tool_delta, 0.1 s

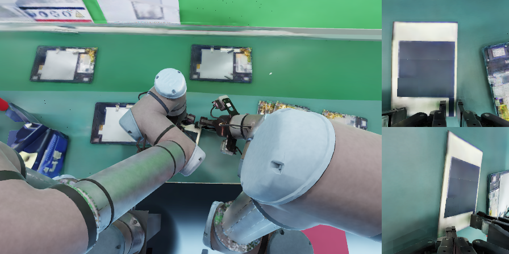R 28 862 274, -67 70 26, -70 -71 8, 0. L -50 860 281, 0 100 0, -97 0 23, 18. Camera 878, 0 96 29, 100 0 0

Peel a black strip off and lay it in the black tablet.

R502500501500501500499 L500500502500500500499
